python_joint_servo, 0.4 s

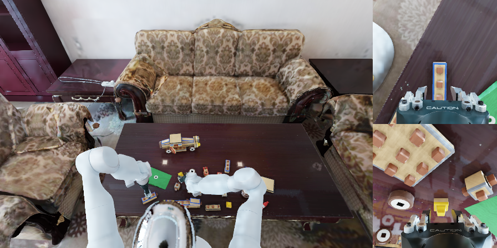R joints 22 72 -95 80 -68 0 -28, 615 30 37, 61 34 -72, -48 88 0, 43. L joints -59 -73 139 -94 78 -23 -18, 449 238 70, -1 0 -100, 87 49 -1, 48. Camera -81 -59 1262, 70 4 -71, 3 -100 -3
right.servo_j([0.383, 1.250, -1.664, 1.403, -1.195, 0.001, -0.496])
right.gripper.move(0.043)
left.servo_j([-1.025, -1.278, 2.431, -1.640, 1.362, -0.409, -0.320])
left.gripper.move(0.048)

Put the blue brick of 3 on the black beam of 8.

left.servo_j([-0.965, -1.268, 2.426, -1.610, 1.368, -0.375, -0.280])
left.gripper.move(0.050)
